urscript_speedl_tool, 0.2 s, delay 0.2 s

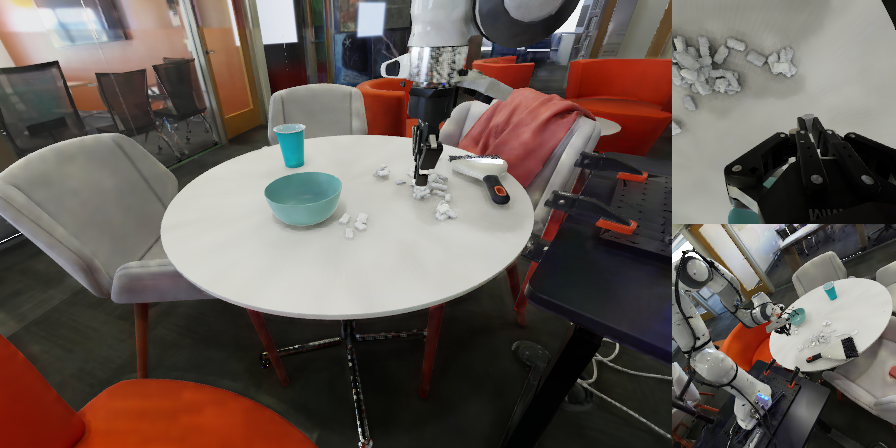R 150 241 530, -1 100 1, -5 1 -100, 12. Camera 347, -3 54 84, 100 6 0

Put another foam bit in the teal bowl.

speedl(in_tool([-0.117, -0.051, -0.008, 0.01, 0.01, -0.44]), a=5)
rq_move(255)
